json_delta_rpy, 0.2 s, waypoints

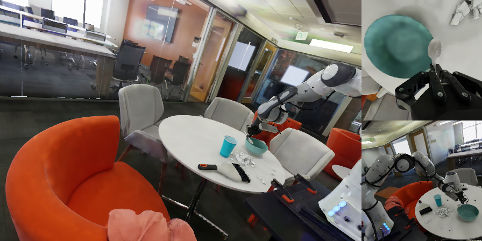R 659 -290 100, 24 -5 -97, 31 95 2, 11. Camera -75 892 558, 75 -56 -37, -48 -83 30

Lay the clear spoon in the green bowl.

{"arm": {"position": {"x": -35.6, "y": -57.2, "z": 16.6}, "rotation": {"roll": -2.8, "pitch": -4.4, "yaw": 10.2}, "grip": 0.00}}
